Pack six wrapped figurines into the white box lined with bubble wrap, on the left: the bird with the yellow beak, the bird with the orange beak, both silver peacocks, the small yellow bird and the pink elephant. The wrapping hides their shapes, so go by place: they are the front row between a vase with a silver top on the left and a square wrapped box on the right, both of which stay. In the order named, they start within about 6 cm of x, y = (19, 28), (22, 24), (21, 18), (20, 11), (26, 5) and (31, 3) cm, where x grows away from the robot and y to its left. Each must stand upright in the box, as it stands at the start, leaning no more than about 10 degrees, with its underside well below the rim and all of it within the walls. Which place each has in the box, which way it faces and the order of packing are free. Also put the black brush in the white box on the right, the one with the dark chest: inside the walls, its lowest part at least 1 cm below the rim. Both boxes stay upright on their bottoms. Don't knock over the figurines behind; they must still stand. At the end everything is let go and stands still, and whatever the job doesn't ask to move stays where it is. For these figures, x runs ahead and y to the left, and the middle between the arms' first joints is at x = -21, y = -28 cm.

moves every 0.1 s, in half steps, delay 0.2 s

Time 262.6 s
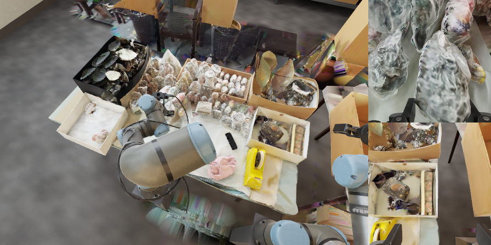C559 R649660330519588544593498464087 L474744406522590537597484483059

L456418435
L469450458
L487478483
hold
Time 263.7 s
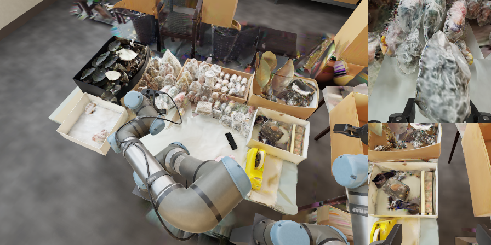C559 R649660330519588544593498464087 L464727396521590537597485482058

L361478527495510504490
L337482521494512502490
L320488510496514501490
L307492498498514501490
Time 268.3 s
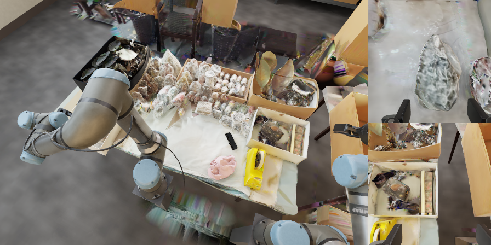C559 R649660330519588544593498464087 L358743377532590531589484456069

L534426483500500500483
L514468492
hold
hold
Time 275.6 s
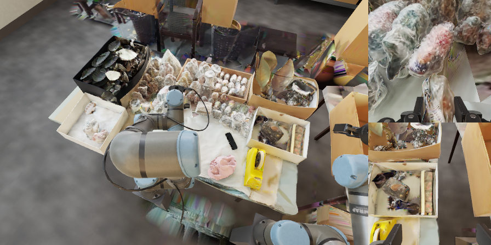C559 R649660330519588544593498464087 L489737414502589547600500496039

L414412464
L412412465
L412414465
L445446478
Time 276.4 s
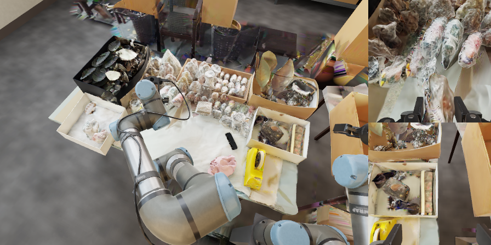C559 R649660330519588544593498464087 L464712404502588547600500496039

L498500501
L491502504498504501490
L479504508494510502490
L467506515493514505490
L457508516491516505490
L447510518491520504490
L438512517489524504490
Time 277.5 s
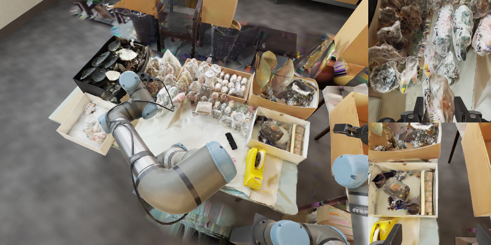C559 R649660330519588544593498464087 L448715409507593537597503474039

L405522508493534498490
L399522504496534495490
L399524499498534494490
L398526496502534493490
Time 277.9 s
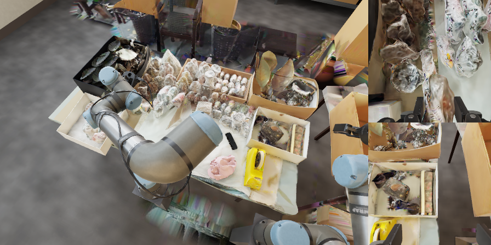C559 R649660330519588544593498464087 L432719411515594530589500455039

L400528491504532492490
L401528486505530492490
L406526484506528493490
L412526482509526495490
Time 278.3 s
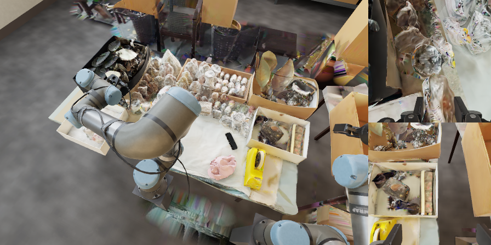C559 R649660330519588544593498464087 L413724410525593526577497437039

L419524479509524495490
L428522478511520494490
L439520480509518495490
L451516484509514495490
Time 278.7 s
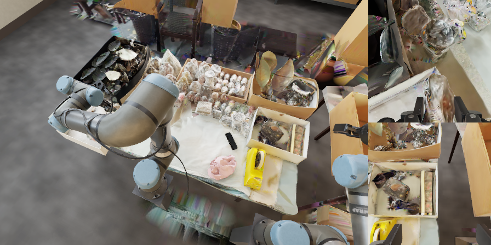C559 R649660330519588544593498464087 L397728406533591526566498425039

L463512488505510496490
L478506491504506499490
L490504497
hold
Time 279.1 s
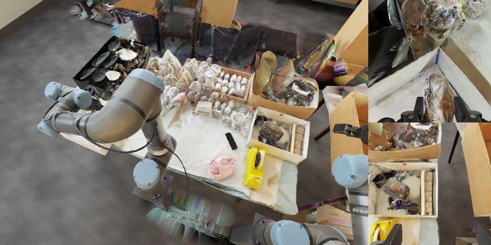C559 R649660330519588544593498464087 L389731403538588527559499419039

hold
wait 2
L500512500
L500524500
L500534500
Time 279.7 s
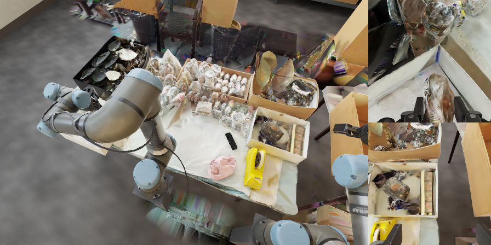C559 R649660330519588544593498464087 L388732403538588527558500419039

L500534500
L500534500
L502532499
L502532499
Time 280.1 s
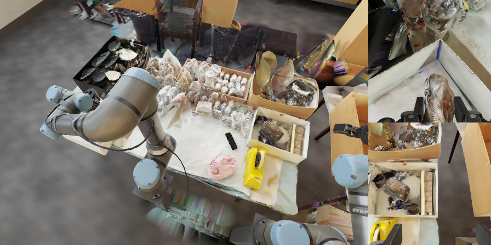C559 R649660330519588544593498464087 L388737403538588527558500419039

L502526499
L500528500
L500528500
L500534500
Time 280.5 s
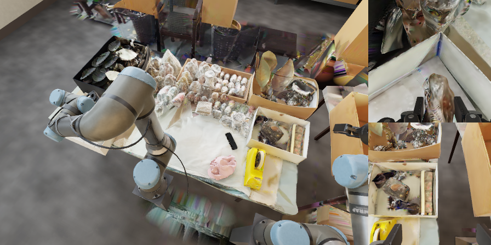C559 R649660330519588544593498464087 L388742403538588527558500419039

L502532499
L502534499
L502534499
L500534500
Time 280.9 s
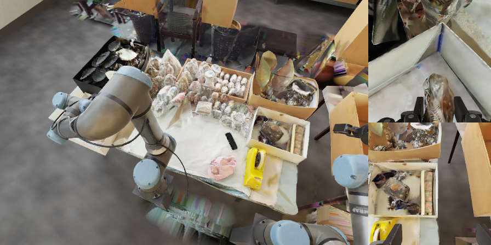C559 R649660330519588544593498464087 L388748403538588527558500419039

L500526500
L500518500
L502512499
L502508499500500500514
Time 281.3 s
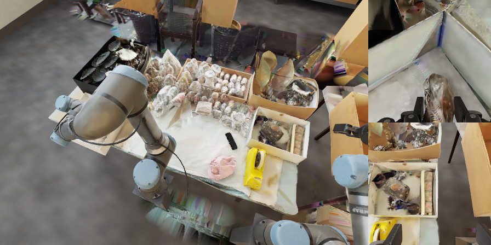C559 R649660330519588544593498464087 L388753403538588527558500419039

L502504499500500500511
L500502500500500500511
L500502500500500500507
L493482492
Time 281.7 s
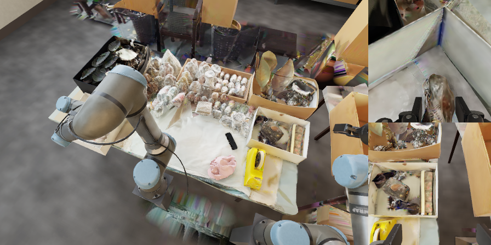C559 R649660330519588544593498464087 L388755403538588527558500419047

L484462487
L485424476
L492402473
L518390470500500500520
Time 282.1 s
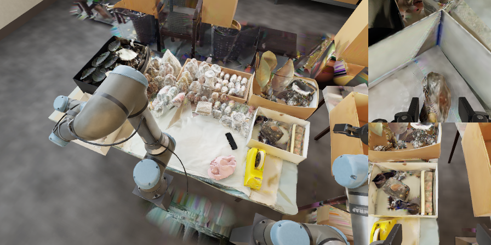C559 R649660330519588544593498464087 L387751401538588527558500419050

L539394473500500500520
L534434483500500500520
L512472493501500502507
hold
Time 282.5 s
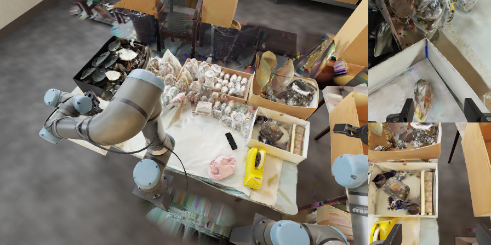C559 R649660330519588544593498464087 L391732396538588527559500419066

hold
hold
hold
L502500499
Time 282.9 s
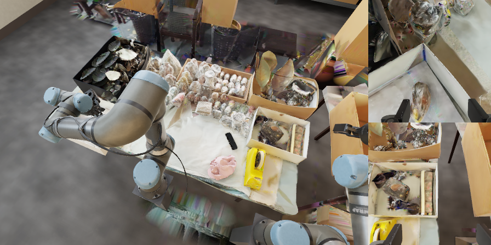C559 R649660330519588544593498464087 L392731396538588527559500419070

L505500502497498499500
L514502508494496500500
L520506514492494501500
L528508517488492502500
L535510519486488503500
L542510521484486504500
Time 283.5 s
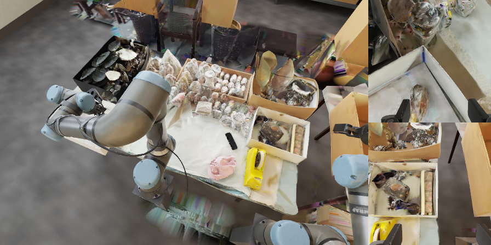C559 R649660330519588544593498464087 L394731397537589525561497421070

L547510523484484504500
L550510524482484504500
L554512525483482506500
L559512525482480509500
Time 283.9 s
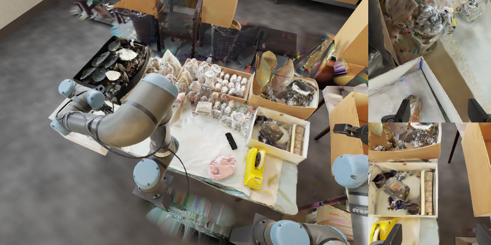C559 R649660330519588544593498464087 L402733401533592519568491427070

L563512525485476510500
L566510527485474512500
L567510524486474514500
L569508523489472515500
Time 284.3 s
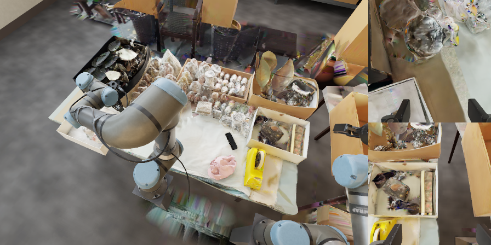C559 R649660330519588544593498464087 L412735406526596513578488438070

L568508521490472514500
L570506521493470515500
L571504518495470515500
L572502516497468516500
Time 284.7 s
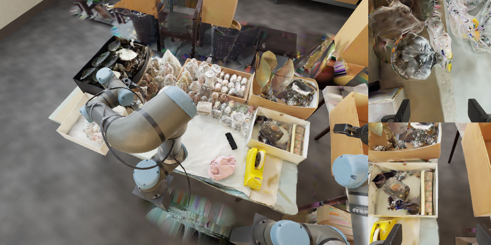C559 R649660330519588544593498464087 L425737410515598510588491454070

L570500514501470515500
L569500513504470516500
L566498510507470512500
L565496508509470512500
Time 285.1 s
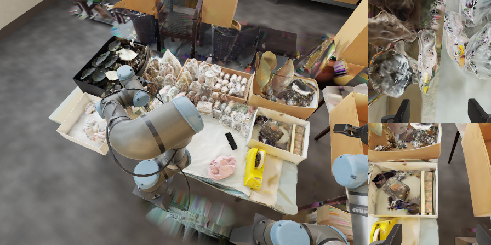C559 R649660330519588544593498464087 L438737413503599510596500472070

L560496505509472512500
L559496503511474511500
L554494501512476508500
L549494501513478506500
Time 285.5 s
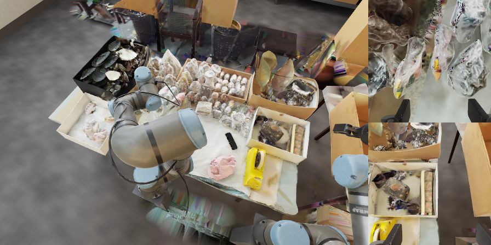C559 R649660330519588544593498464087 L449737414493599515599509491070

L545494500510480505500
L540494500510482503500
L534494500510484503500
L525496499507488502500
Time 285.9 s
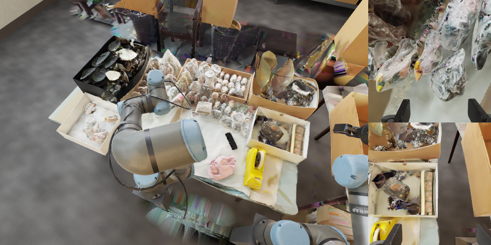C559 R649660330519588544593498464087 L458736414486597520599513505070

L519498499505492502500
L513498500
L506498500
hold
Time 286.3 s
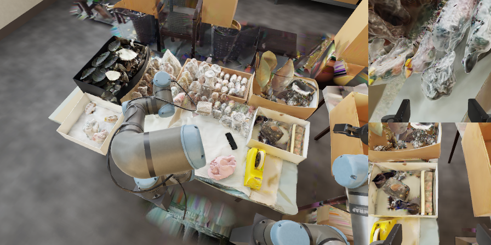C559 R649660330519588544593498464087 L462735414484596523598514513070

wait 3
L499510503
L496522506
L495532508
L493534509
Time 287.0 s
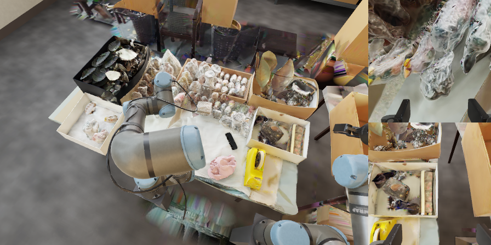C559 R649660330519588544593498464087 L463736414483596524598514513070

L493532509
L493532509
L496526508
L496528508
